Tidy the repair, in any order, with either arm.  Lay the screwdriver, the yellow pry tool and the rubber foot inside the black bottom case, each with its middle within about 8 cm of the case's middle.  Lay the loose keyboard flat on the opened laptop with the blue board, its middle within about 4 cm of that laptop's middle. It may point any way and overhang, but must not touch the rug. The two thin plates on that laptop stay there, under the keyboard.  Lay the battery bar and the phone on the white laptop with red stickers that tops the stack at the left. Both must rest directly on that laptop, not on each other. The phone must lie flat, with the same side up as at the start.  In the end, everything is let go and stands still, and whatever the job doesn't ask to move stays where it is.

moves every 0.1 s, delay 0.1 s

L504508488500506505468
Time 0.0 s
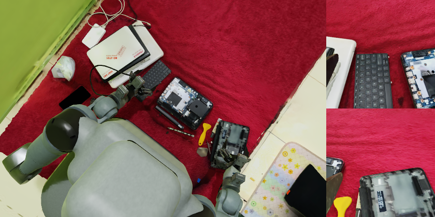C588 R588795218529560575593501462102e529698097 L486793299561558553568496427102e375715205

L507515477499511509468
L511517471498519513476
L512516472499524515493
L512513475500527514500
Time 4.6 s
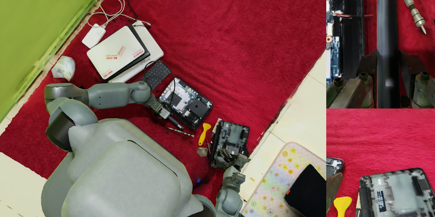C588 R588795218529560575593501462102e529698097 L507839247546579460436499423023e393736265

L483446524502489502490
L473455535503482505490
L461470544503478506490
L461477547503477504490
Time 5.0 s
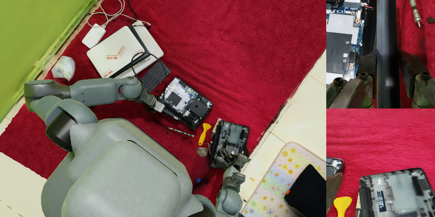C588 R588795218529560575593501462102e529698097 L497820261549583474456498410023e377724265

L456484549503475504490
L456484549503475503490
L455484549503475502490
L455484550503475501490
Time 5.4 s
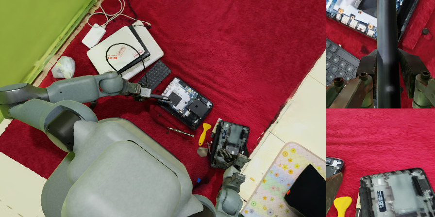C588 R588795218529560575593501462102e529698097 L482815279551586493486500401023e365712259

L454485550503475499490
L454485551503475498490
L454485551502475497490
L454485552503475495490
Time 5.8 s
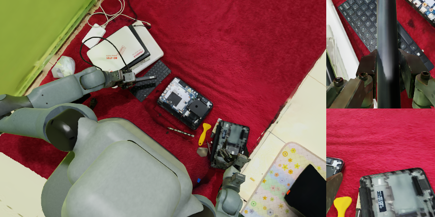C588 R588795218529560575593501462102e529698097 L465809299552584515522503402023e358703246

L452487553503475494490
L452489552503476493490
L462509542502483495490
L472529530501490497490
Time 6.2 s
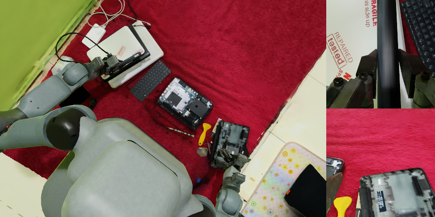C588 R588795218529560575593501462102e529698097 L446805321551578536555503416023e358703232

L486531514500496499490
L495525504
L500516500
L500510500
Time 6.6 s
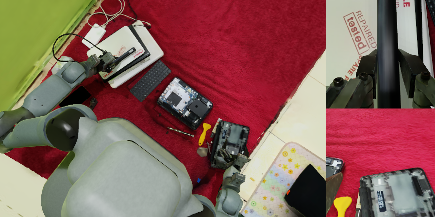C588 R588795218529560575593501462102e529698097 L442815325550577538557503418023e361707232

L500504500
hold
hold
hold
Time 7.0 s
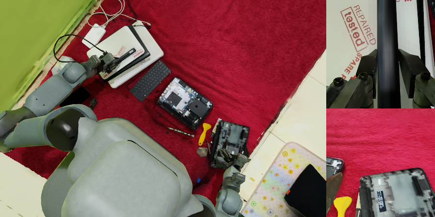C588 R588795218529560575593501462102e529698097 L442816324550578538558503418023e361709233

L500500500500500500540
L500500500500500500540
L500487500500500500540
L499474500500500500540
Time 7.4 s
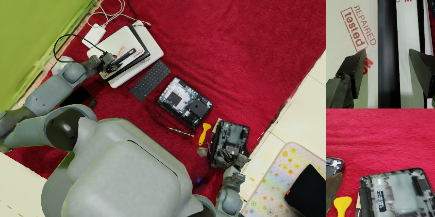C588 R588795218529560575593501462102e529698097 L442815324550578538558503418061e360706231

L484464488500500500540
L469461476499500501529
L452479464498499502514
L446493461498499502500
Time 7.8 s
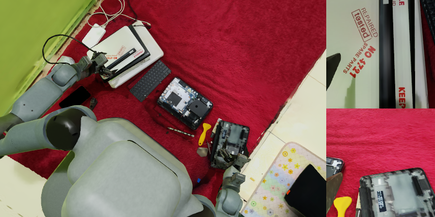C588 R588795218529560575593501462102e529698097 L432802317550578538558503418100e357694223

L439505456496498503500
L438507458496498504500
L438508458497498504500
L438507458497498503500
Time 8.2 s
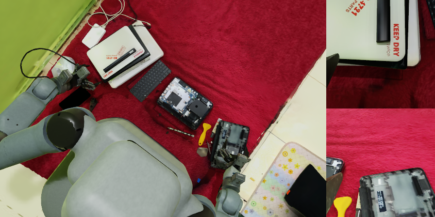C588 R588795218529560575593501462102e529698097 L410804300547580536559501419100e356681211

L437507457496497503500
L436508458497497504500
L439511458497498504500
L440515458496498504500
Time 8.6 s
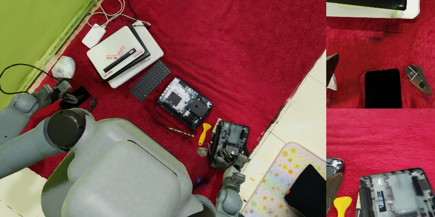C588 R588795218529560575593501462102e529698097 L387807284544583535561501421100e358674204

L446528463496498503500
L452539466497497503500
L466535475498498502500
L476526482
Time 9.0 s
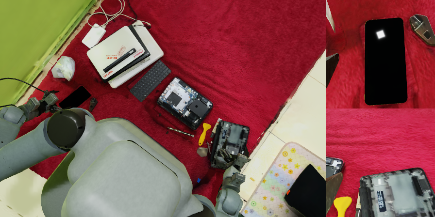C588 R588795218529560575593501462102e529698097 L370818271540585533563500422100e359676202

L487513491
L494505497
hold
hold
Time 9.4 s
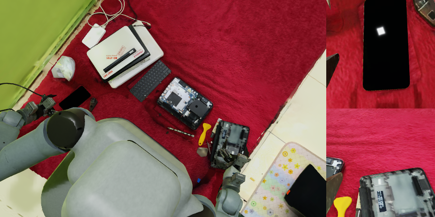C588 R588795218529560575593501462102e529698097 L367822269540586533563500423100e360681203

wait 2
L507514505
L514528510
L518540513
L515545511
L508536506
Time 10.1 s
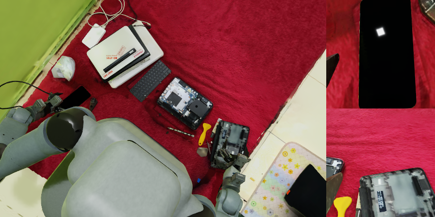C588 R588795218529560575593501462102e529698097 L372836273540586532563500422100e361691207

L502525502
L498515500
L499509500
L499504500
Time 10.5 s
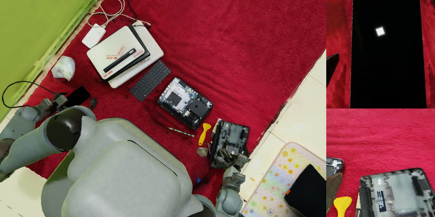C588 R588795218529560575593501462102e529698097 L373843274540586532563500423100e363699209

hold
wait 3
L500501500
L500503500
L500505500
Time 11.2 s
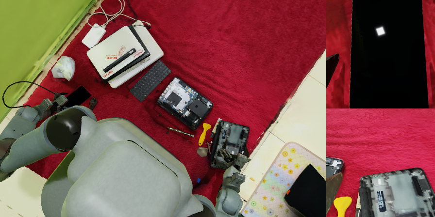C588 R588795218529560575593501462102e529698097 L373843274540586532563500422100e363700210

L500507500
L500507500
L500507500
L500505500
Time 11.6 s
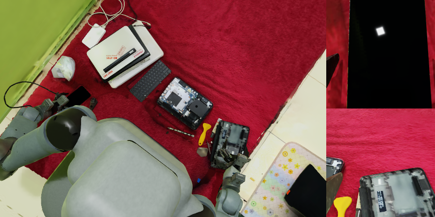C588 R588795218529560575593501462102e529698097 L373846274540586532563500422100e363702211

L500502500
hold
hold
L499500500500500500468
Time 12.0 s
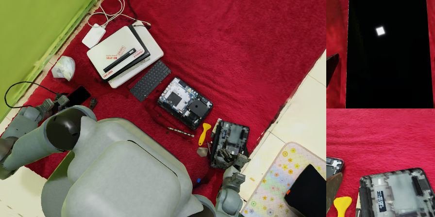C588 R588795218529560575593501462102e529698097 L373847274540586532563500422100e364703211

L500500500500500500468
L500500500500500500476
L500500500500500500486
L500500500500500500486
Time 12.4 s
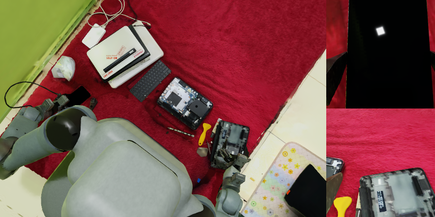C588 R588795218529560575593501462102e529698097 L373847274540586532563500422083e363702211

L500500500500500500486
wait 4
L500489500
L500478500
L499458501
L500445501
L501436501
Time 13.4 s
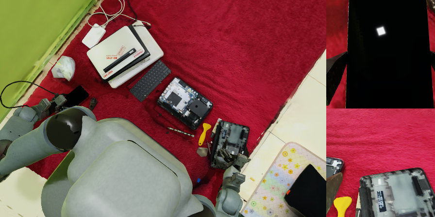C588 R588795218529560575593501462102e529698097 L373836273540586532564500423083e361692208

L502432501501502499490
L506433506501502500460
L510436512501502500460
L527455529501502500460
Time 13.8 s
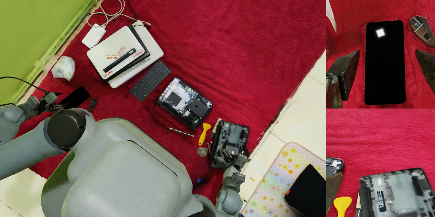C588 R588795218529560575593501462102e529698097 L374807276541585533562500422042e358671203

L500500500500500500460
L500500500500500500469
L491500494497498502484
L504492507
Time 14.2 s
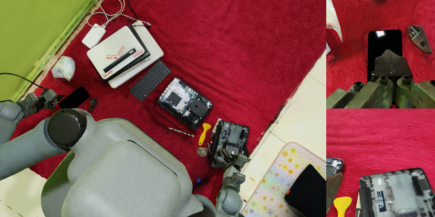C588 R588795218529560575593501462102e529698097 L376804278539586532563500422000e358666202

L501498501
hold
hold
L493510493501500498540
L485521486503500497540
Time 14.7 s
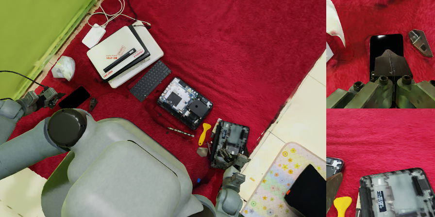C588 R588795218529560575593501462102e529698097 L376804278541585533562500421006e358669203

L474536477503499495540
L470542473504500493540
L472537477503499496540
L477529482501498498540
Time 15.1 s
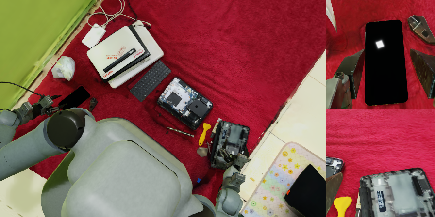C588 R588795218529560575593501462102e529698097 L367818270548579537561500421065e360680203

L489515492500499499536
L494506498500500500522e503509498
L499501501500500500511e503504497
hold
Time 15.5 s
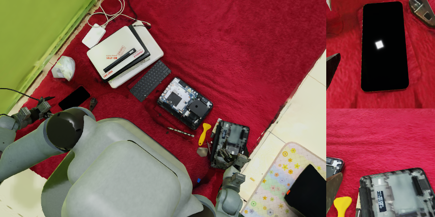C588 R588795218529560575593501462102e529698097 L364821267549579538561500421100e361686203

hold
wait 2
L509513508
L519525515
L526538518
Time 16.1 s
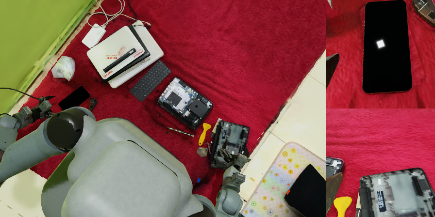C588 R588795218529560575593501462102e529698097 L367826270548579538562500422100e362691205

L524545516
L515538509
L506527503e511528506
L499517499e509518501
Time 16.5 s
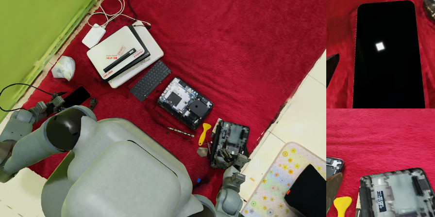C588 R588795218529560575593501462102e529698097 L373840275549579537561500421100e365703209

L499510500
L499504500
L500502499
hold
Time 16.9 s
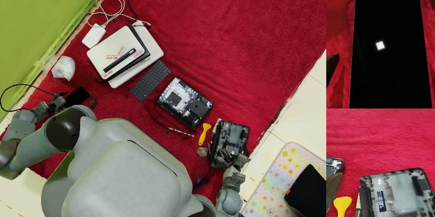C588 R588795218529560575593501462102e529698097 L373843275548579538562500422100e367707209

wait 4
L501501498
L501502498
L501505498
L500507499
L500507500
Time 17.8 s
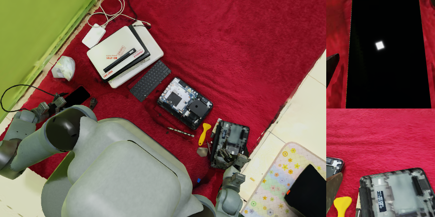C588 R588795218529560575593501462102e529698097 L373845274549579538562500421100e367708210

L500507500
L500504500e505507498
Le504504497
L498500502
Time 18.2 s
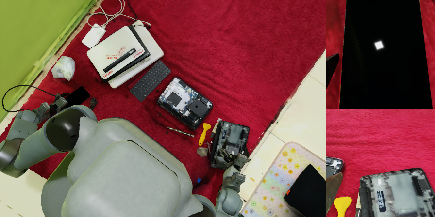C588 R588795218529560575593501462102e529698097 L374846274549579538561499421100e369710210

L498500502
L499500502
L499500502
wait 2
L499500500500499500468
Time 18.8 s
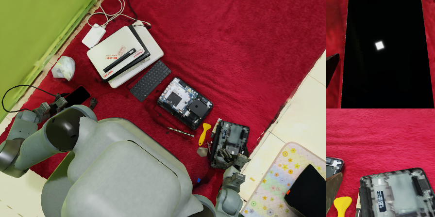C588 R588795218529560575593501462102e529698097 L374847274549579538562500421100e369711210

L499500500500499500468
L500500500500500500476
L500500499500500500486
L500500499500500500486
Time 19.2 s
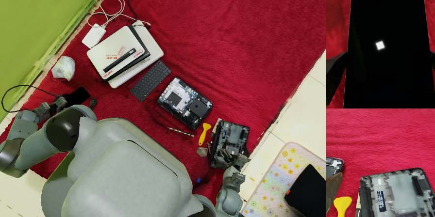C588 R588795218529560575593501462102e529698097 L373846274548579538562500422083e368709209

L500500499500500500486
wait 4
L500489500
L500478500
L500458502
L501444503
L502434503
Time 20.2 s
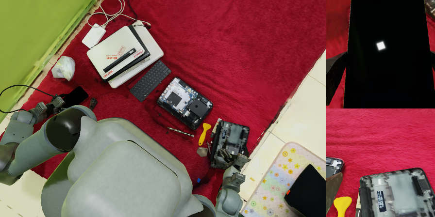C588 R588795218529560575593501462102e529698097 L373833274548579538563499422083e366698203

L503432503
L509433509502502500490
L513435514502503500490
L528454531502503499490
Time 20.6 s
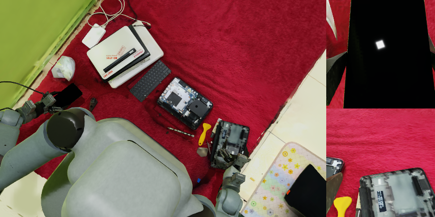C588 R588795218529560575593501462102e529698097 L375807276548579538562500422083e363680198

L539473544
L550487552502502499490
L550494554502502499490
L551498554502503499490
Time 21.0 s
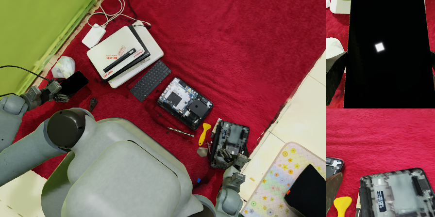C588 R588795218529560575593501462102e529698097 L389802293548579538561501421083e360678202

L551499553502503499490
L551500552502502498490
L550500552
L550499552502502499490e495528542
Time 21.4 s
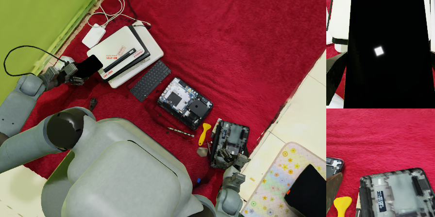C588 R588795218529560575593501462102e529698097 L404803311548579538560502420083e357687213

L550499552502502499490e498528546
L550502551
L549506551
L537518540501502499490
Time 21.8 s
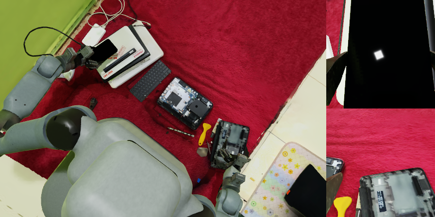C588 R588795218529560575593501462102e529698097 L422804331549578538559503419083e357699229

L528529530
L511531513
L505522506
L501513503
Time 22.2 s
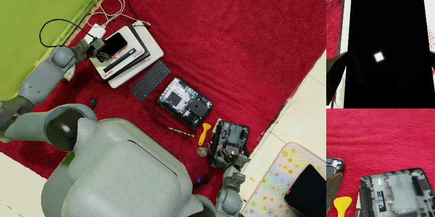C588 R588795218529560575593501462102e529698097 L431815341550578538558503418083e361709241

L502508502
L502502502
L502500502
L502499502
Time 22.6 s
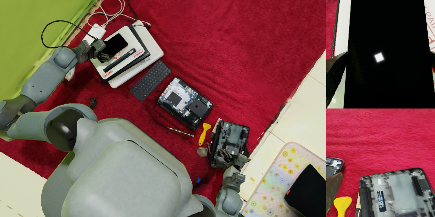C588 R588795218529560575593501462102e529698097 L431818341550578538558503418083e362711242

L502498502
L502498502
L502498502
L502499501
L501499501
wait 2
L501499500500500500518
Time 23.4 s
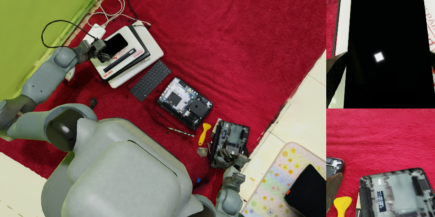C588 R588795218529560575593501462102e529698097 L431817341550578538558503418083e362711242

L500499500500500500518
L500487500500500500516
L499475499500499500506
L511466483500498500500
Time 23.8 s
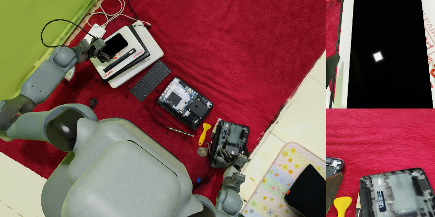C588 R588795218529560575593501462102e529698097 L432812342550577539558503419100e361709239

L523465467499497500500
L536480450498497499500
L541495445499496499500
L543506438498496499500
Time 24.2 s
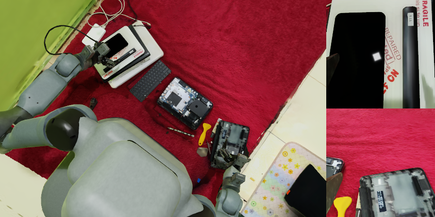C588 R588795218529560575593501462102e529698097 L442804327547578542563503423100e361707228

L544508439497496499500
L543513441497495499500
L543517441498495499500
L540526446498495499500e519514477
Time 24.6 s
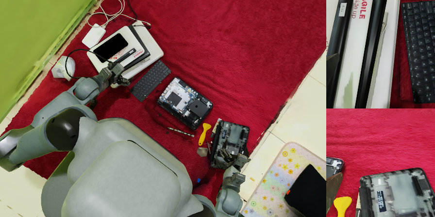C588 R588795218529560575593501462102e529698097 L458809305544578544569502427100e368711214

L537532451497496499500e519516484
L525532463497498499500
L516527474
L505516488
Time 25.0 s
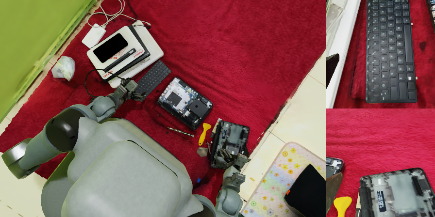C588 R588795218529560575593501462102e529698097 L470820291544578544572500430100e374716208

L501507494
L499502498
L499502498
L499502498
L499502498
L499501498
L500501499
hold
L507510506
L514519514
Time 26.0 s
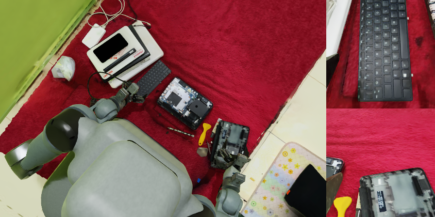C588 R588795218529560575593501462102e529698097 L470822290543579544572499430100e376719208

L522530523
L526538527
L519539520e520529529
L511536512e513519525
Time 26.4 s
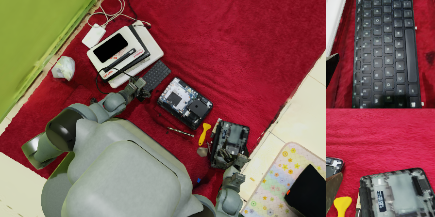C588 R588795218529560575593501462102e529698097 L480836299544578544572499430100e384730216

L502528503
L501519501
L501511500
L501507500
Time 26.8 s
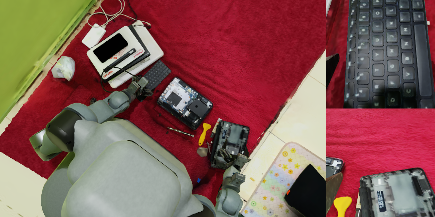C588 R588795218529560575593501462102e529698097 L480844300543579544572499430100e387734221

L501503500e498501507
Le497500506
hold
hold
